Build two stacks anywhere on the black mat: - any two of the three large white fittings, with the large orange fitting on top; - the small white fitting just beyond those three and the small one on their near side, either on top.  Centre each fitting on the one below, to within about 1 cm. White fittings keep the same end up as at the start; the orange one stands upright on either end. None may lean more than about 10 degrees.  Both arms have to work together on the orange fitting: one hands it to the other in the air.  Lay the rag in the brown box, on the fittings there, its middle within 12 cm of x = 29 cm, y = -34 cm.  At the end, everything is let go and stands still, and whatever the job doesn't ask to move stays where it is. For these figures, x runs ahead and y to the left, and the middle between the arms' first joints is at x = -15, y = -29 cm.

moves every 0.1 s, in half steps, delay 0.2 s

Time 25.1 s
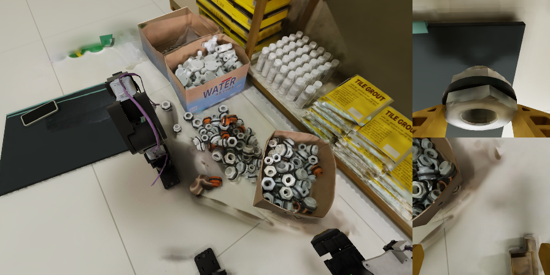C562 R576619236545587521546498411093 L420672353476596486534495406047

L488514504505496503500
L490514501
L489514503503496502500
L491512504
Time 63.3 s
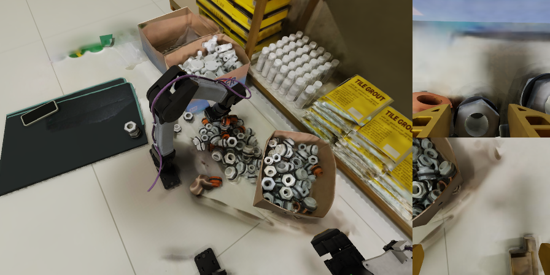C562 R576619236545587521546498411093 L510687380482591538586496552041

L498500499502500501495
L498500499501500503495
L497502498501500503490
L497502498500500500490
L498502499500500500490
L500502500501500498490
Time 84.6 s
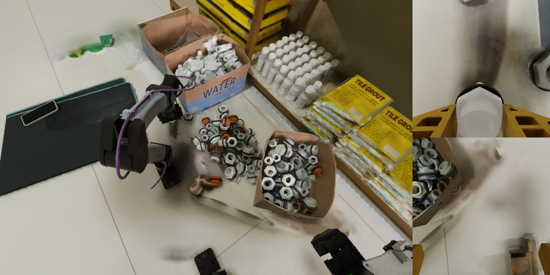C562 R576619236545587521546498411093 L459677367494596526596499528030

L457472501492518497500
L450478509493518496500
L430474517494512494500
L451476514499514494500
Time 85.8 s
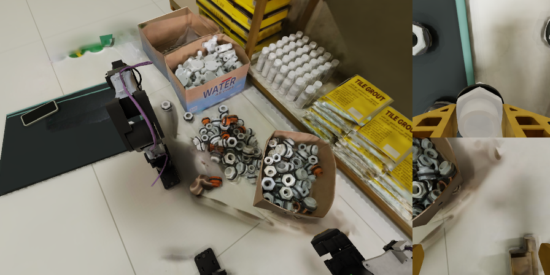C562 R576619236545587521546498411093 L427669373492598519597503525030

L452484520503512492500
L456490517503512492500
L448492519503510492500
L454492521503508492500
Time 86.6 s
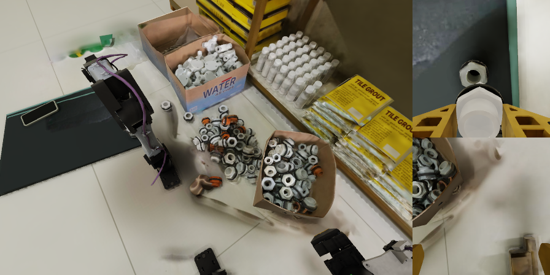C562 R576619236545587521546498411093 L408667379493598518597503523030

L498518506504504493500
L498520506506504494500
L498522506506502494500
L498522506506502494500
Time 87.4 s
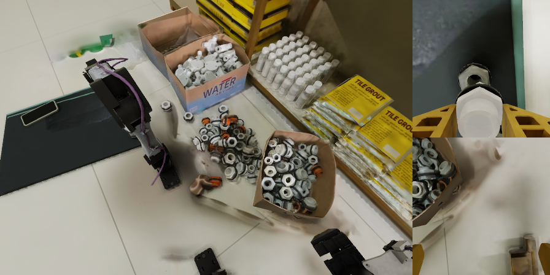C562 R576619236545587521546498411093 L407672379494598518598502522030

L502504504505502496500
L502504504504502493500
L505504503504502493500
L505504503504502493500
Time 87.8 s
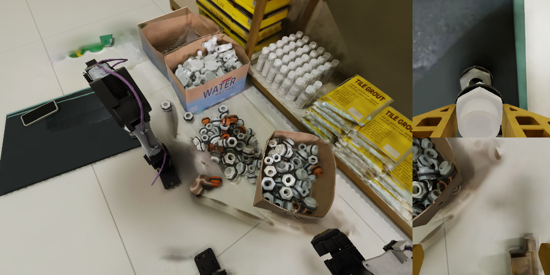C562 R576619236545587521546498411093 L406673379494598518598502521030

L503504502504502493500
L503504502504502493500
L505504503504502493500
L505504503504502493500
L505504503504502493500
L505504503504502493500
L505504503504502493500
L503504502503502495500
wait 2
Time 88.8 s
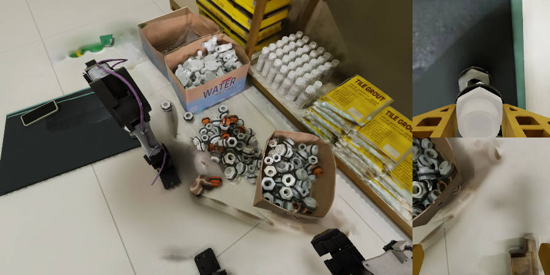C562 R576619236545587521546498411093 L407673380495598519598500521030

hold
hold
hold
L497510501
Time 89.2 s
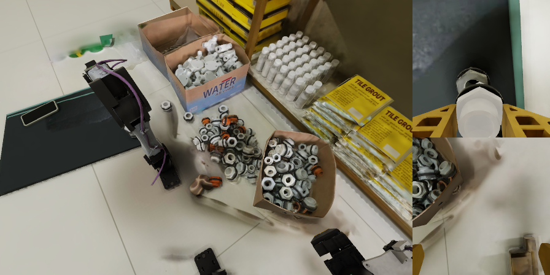C562 R576619236545587521546498411093 L407673380497598520598499521030

L494516501
L492518502
L491516504
L491514504
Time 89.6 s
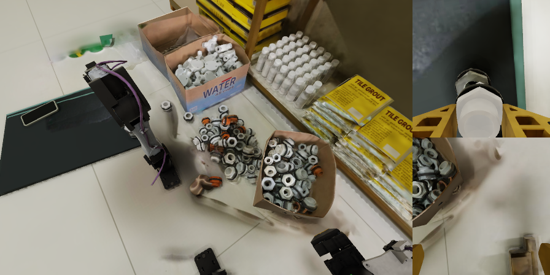C562 R576619236545587521546498411093 L407675380497598520598499521030

L492514505
L493512503
L493512503
L495508504
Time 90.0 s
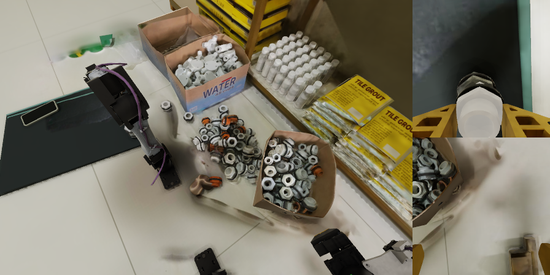C562 R576619236545587521546498411093 L406678380497598519598499521030

L498504503
hold
hold
hold
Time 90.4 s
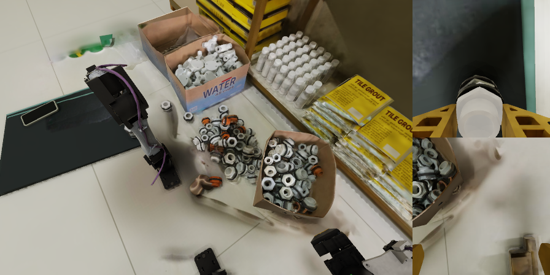C562 R576619236545587521546498411093 L405679380497598520598499521030

R478508517503500502500 L500502500500500500518
R456518532508502505500 L500502500500500500518
R436526545512502507500 L501488498500500500512
R431522549513506506500 L499474497
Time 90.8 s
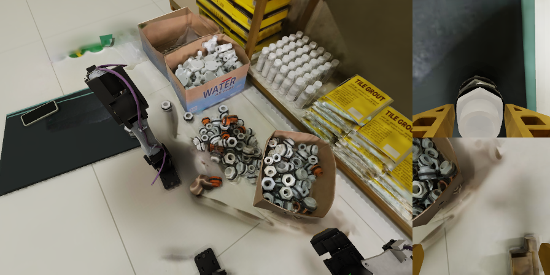C562 R575620238543588521547498412093 L405679380497598520598499521041

R438518546514508504500 L500462496
R442520546512512503500 L498444499
R443522545511514505500 L497426501
R442522546510514504500 L500416500
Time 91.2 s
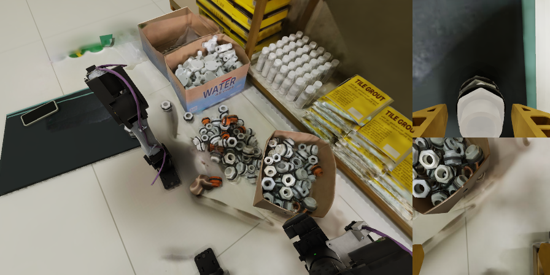C562 R562624246538588528550506414093 L405678380497598520598499520047

R443522545510516504500 L502420501
R445524543508518503500 L503426502
R447524542508520503500 L504430505
R449524543506520502500 L506446502
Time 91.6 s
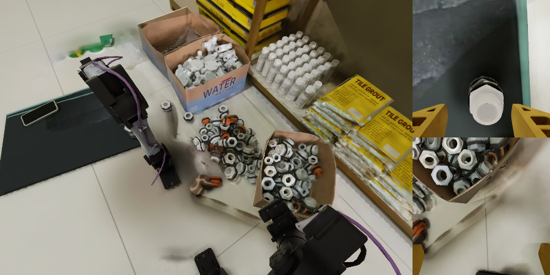C562 R550629255533589531551511415093 L403670382496598521598500520047

R452524543504520500500 L509466496
R452524543504520500500 L514480492495500497500
R452526543502522501500 L514482492
R452530546499522502500 L510482495
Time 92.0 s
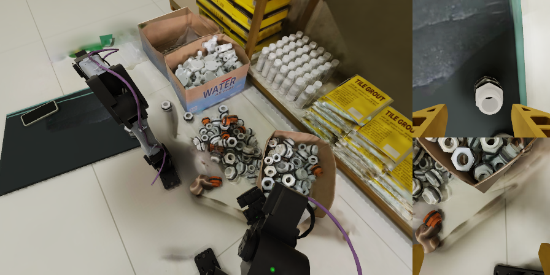C562 R538633263530590532551513415093 L402665384495597522598500520047

R453534548497522501500 L509482496
R451534547494520501500 L508482498
R451534547496520500500 L508482498
R450532549496518500500 L508482498
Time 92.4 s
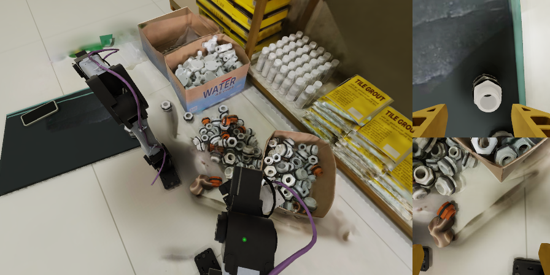C562 R527637271528591530549514414093 L402665383496598521598500520047

R449528551496518500500 L508482498
R448524552494516498500 L508482498
R446516556497516498500 L507484497
R447518554495514497500 L506488499
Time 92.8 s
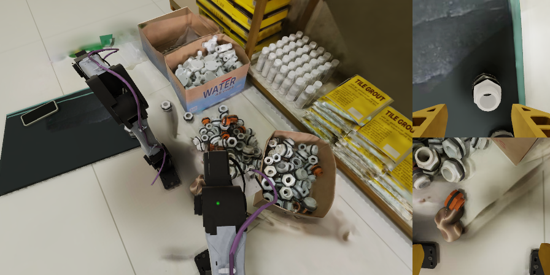C562 R516644278526594523546509412093 L402664383496598521598500520047

R448524552492514497500 L504492498
R450530549490512496500 L503492499
R453542544488512497500 L502492501
R458552537488510497500 L502492501
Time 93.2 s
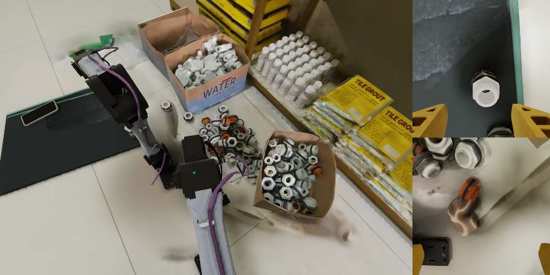C562 R505648287525595518544505410093 L403664382497598520598499520047

R460558534487510499500 L502492501
R471568524491508499500 L502492501
R479568518496506500500 L502492501
R487566509 L502492501
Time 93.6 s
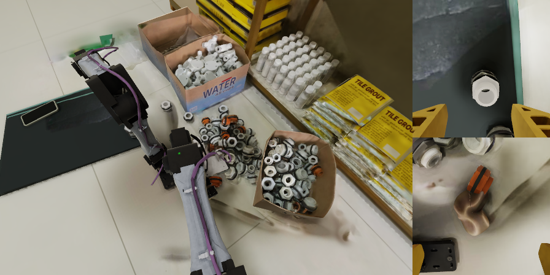C562 R498658293526596510541498409093 L403664382497598520598499520047

R493566500 L501492503
R494562498 L501492503
R498552496 L500494500
R499546494 L498496499
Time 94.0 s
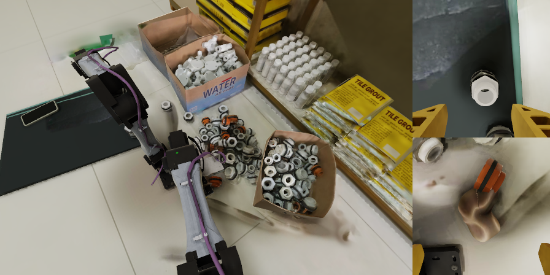C562 R496666295525596510540499408093 L403663383497598520598499520047

R500540493495502497500 L498496499
R499540490493502496500 L500496500
R500538488493502496500 L500496500
R501538487490500496500 L498496499
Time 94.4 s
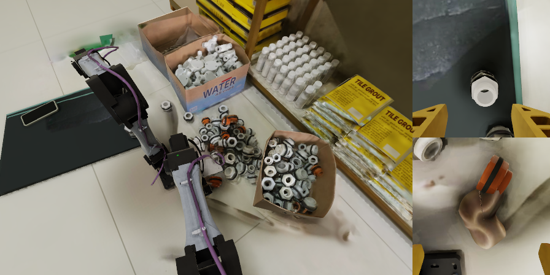C562 R496670296525596512539501408093 L403663383497598520598499520047

R501538487490500496500 L498496499
R503532488490500496500 L498496499
R502528485490500496500 L498496499
R503522483492500495500 L498496499
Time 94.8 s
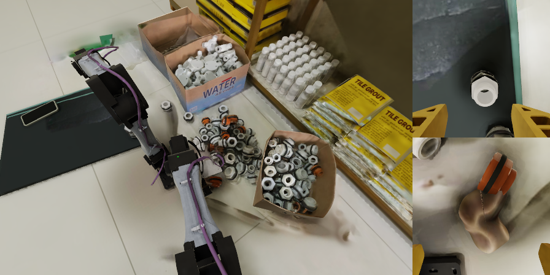C562 R495673296525596512539501408093 L403663383497598520598499520047

R503520483492500495500 L498496499
R505520482489500495500 L498496499
R505518484492500495500 L500496500
R503518483492500495500 L500496500
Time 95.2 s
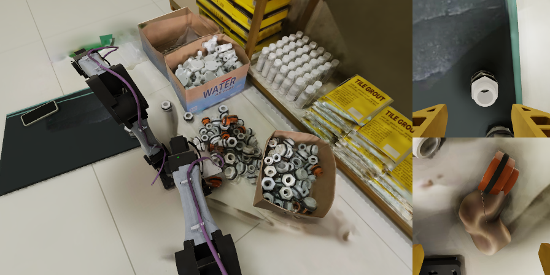C562 R495674297524596512539502408093 L403663383497598520598499520047

R505518482489500495500 L500496500
R505518482489500495500 L498496499
R505516482489500495500 L498496499
R505516482489500495500
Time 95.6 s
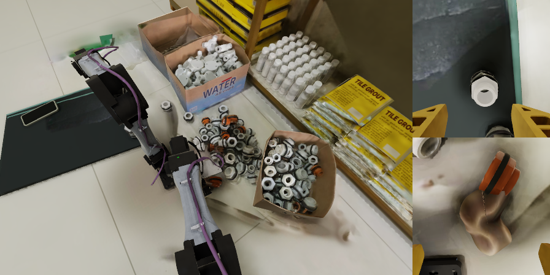C562 R495674297524596512539502408093 L403663383497598520598499521047

R505516482489500495500
R505516482489500495500
R505516482489500495500
R505516482492500495500
R505512482492500495500
R505506484493500496500
R506504490495502497500
R506502490495502497500
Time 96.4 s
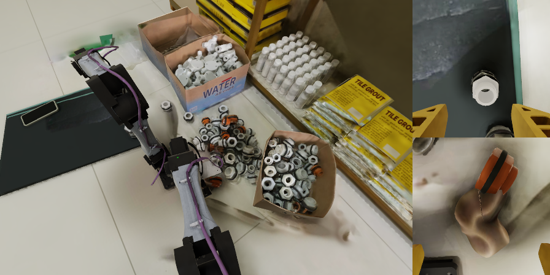C562 R495676296525596511540500408093 L403663383496598520598500521047

R506502490495502497500
R506502490495502497500
R506502490495502497500
R506502490495502497500
R505502492
R504500493
R505500496
R504498498
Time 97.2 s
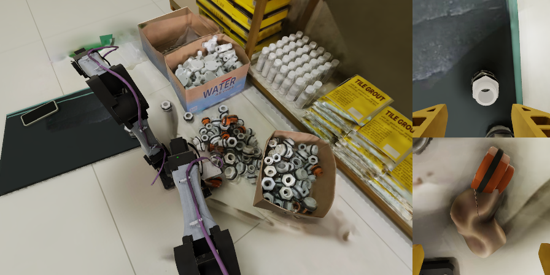C562 R495676295525596509539498408093 L403663383496598520598500521047

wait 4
R505518508501486498500
R507538516501472498500
R505556518501472498500
R501562524504476500500
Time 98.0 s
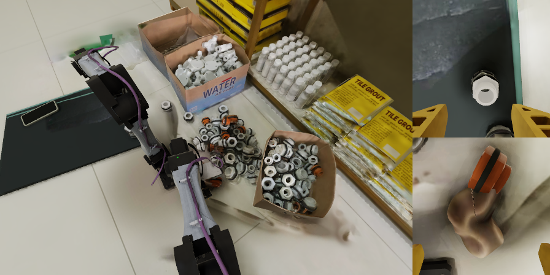C562 R496677294526596507541496409093 L403663383496598520598500521047

R498556529509484501500
R498550529511490502500
R498540529512492503500
R499536528512494503500
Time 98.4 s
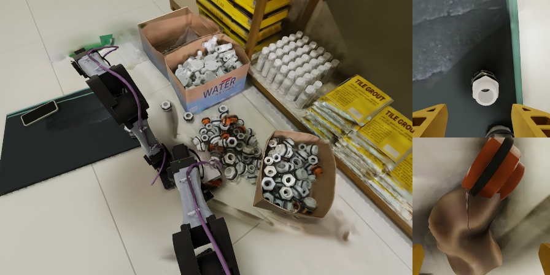C562 R496687293526596506549492413093 L403663383496598520598500521047

R500528526511496502500
R501524524510496504500
R501514522508496503495
R503508518508496503495
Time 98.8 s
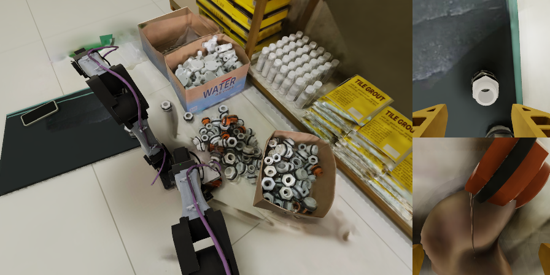C562 R496692294526596508551494414093 L403663383496598520598500521047

R501506517508498503492
R502504515506498502492
R502504515506498502492
R502504515506498502492
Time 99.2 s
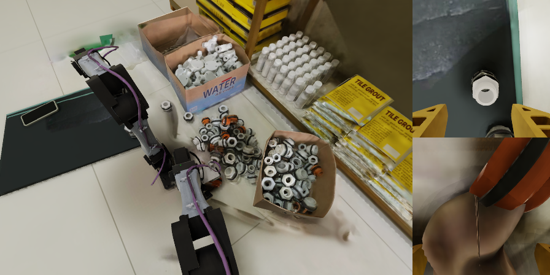C562 R496693295525596509551495414084 L403663383496598520598500521047

R502504515506498502492
R502504515506498502492
R502504515506498502492
R503504514506498502492
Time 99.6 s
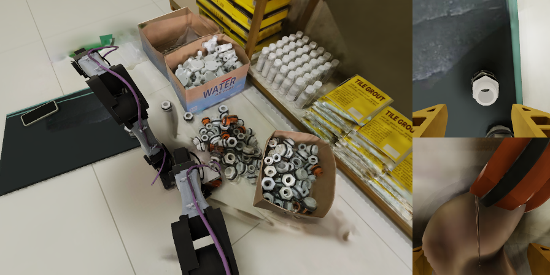C562 R496693295525596509551495414072 L403663383496598520598500521047

R504504512504498500492
R503502507503498499492
R501502506502498501492
R501502506502498501492
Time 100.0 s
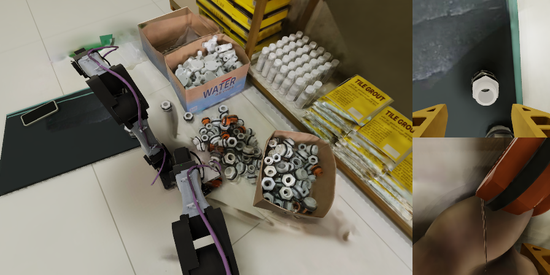C562 R496693296525596511551496414060 L403663383496598520598500521047

R502502504502498501492
R502502504502498501492
R502502504500498500495
R501500503500498500495
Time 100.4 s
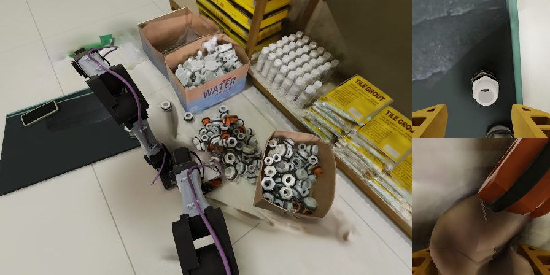C562 R496693296525596511551497414055 L403663383496598520598500521047

R493480503500498500506
R485458502
R485416502
R487376506
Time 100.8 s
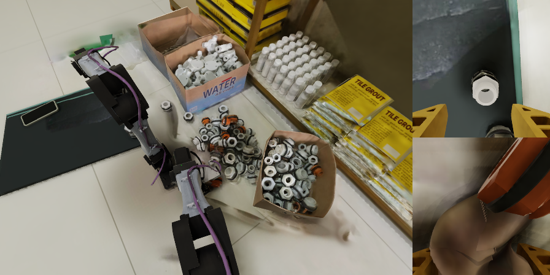C562 R496693296525596511551496414055 L403663383496598520598500521047

R491344504516500501500
R498324496529500499500
R506316487533502497500
R513316491532502494500
